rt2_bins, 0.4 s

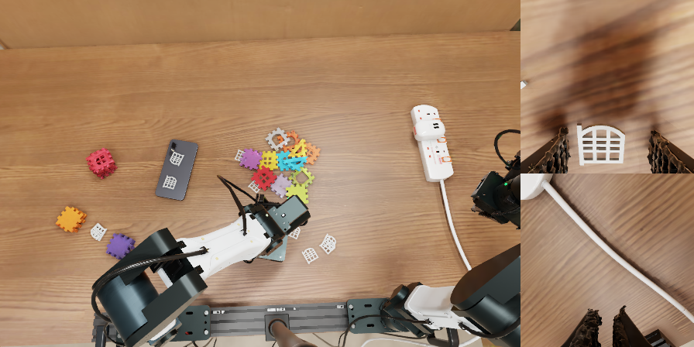R 202 -427 144, -1 1 -100, -67 -75 0, 6. L 159 29 15, 1 -1 -100, -20 -98 1, 47. Camera 33 32 908, 33 0 -94, -4 -100 -1

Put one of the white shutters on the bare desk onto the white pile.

0 128 128 128 128 128 128 240 129 128 129 128 128 128 125
